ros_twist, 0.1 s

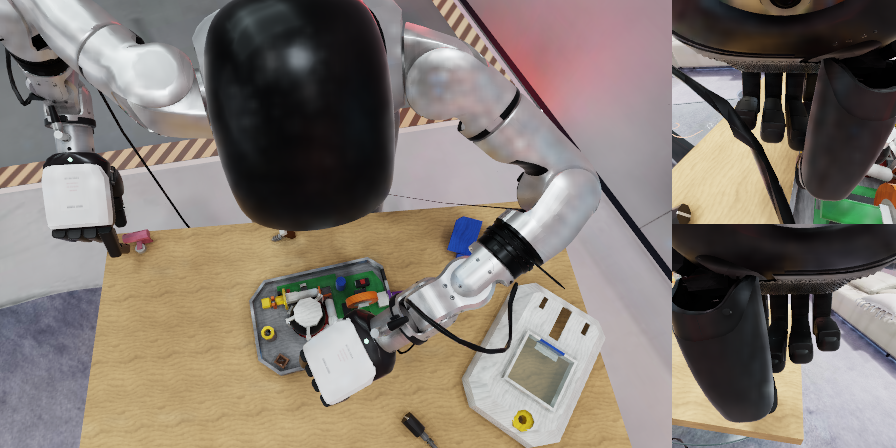R -14 -338 242, 0 0 -100, 100 9 0, 33, tips 5 90 209, -10 171 199, -14 78 131, -32 80 122, -51 87 115. L 228 12 227, -40 7 -91, -21 96 16, 15, tips -58 -102 196, -69 -160 185, -50 -79 119, -66 -79 108, -83 -84 96. Camera 295 -6 895, -39 5 -92, 13 99 0

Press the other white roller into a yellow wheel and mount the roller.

right_twist: {linear: {x: 0.000, y: 0.000, z: 0.000}, angular: {x: 0.00, y: 0.00, z: 0.00}}
right_gripper: {position: 0.040}
right_thumb: {thumb_x: 0.000, thumb_y: 0.000, thumb_z: 0.000}
right_index: {index_x: 0.000, index_y: 0.000, index_z: 0.000}
right_middle: {middle_x: 0.000, middle_y: 0.000, middle_z: 0.000}
right_ring: {ring_x: 0.000, ring_y: 0.000, ring_z: 0.000}
right_little: {little_x: 0.000, little_y: 0.000, little_z: 0.000}
left_twist: {linear: {x: -0.020, y: -0.008, z: -0.005}, angular: {x: 0.00, y: 0.00, z: 0.00}}
left_gripper: {position: 0.000}
left_thumb: {thumb_x: 0.000, thumb_y: 0.000, thumb_z: 0.000}
left_index: {index_x: 0.000, index_y: 0.000, index_z: 0.000}
left_middle: {middle_x: 0.000, middle_y: 0.000, middle_z: 0.000}
left_ring: {ring_x: 0.000, ring_y: 0.000, ring_z: 0.000}
left_little: {little_x: 0.000, little_y: 0.000, little_z: 0.000}
